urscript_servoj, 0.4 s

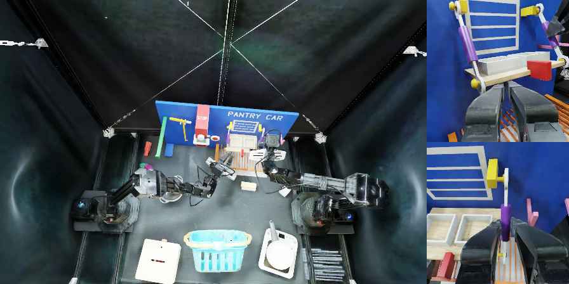R joints -18 -12 33 -69 63 105, 270 -196 250, 89 4 -45, 2 -100 -5, 10. L joints 9 35 12 -50 -73 32, 245 -68 187, 82 -54 20, -56 -83 1, 0. Camera -231 66 1244, 45 -4 -89, 1 -100 5
servoj([-0.3093, -0.2105, 0.5770, -1.1992, 1.1072, 1.8291]) # right
rq_move(214) # right
servoj([0.1485, 0.6174, 0.2143, -0.8766, -1.2811, 0.5621]) # left
rq_move(255) # left

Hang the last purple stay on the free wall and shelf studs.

servoj([-0.3030, -0.1922, 0.5596, -1.2018, 1.1056, 1.8232]) # right
rq_move(255) # right
servoj([0.1485, 0.6174, 0.2154, -0.8766, -1.2811, 0.5619]) # left
